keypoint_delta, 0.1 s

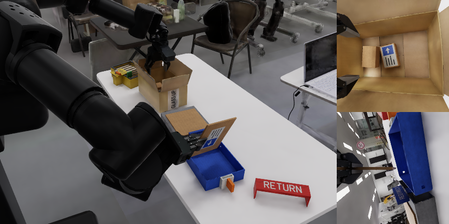R 98 611 746, 79 20 58, -52 -28 80, 5. L -54 644 1290, -7 99 15, -90 0 -44, 74. Camera 761, 0 56 83, 100 0 0

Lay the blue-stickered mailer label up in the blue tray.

R510493504495505503499514496 L500500500496500498504500502
